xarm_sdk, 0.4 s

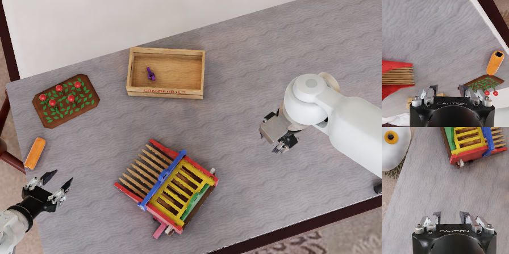R 480 -265 245, 3 12 -99, 92 38 7, 41. L 542 256 182, 59 -50 -64, 64 76 0, 47. Camera 164 15 1458, 32 -8 -95, -25 -97 0
right.set_servo_cartesian([480.3, -264.5, 245.3, 175.9, -6.0, 112.9])
right.set_gripper_position(349)
left.set_servo_cartesian([541.5, 256.5, 181.7, 180.0, 50.4, 139.8])
left.set_gripper_position(393)

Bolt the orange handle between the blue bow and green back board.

right.set_servo_cartesian([460.4, -307.8, 236.8, 176.6, -7.5, 110.7])
right.set_gripper_position(348)
left.set_servo_cartesian([569.3, 297.6, 170.9, 179.7, 48.5, 142.3])
left.set_gripper_position(397)
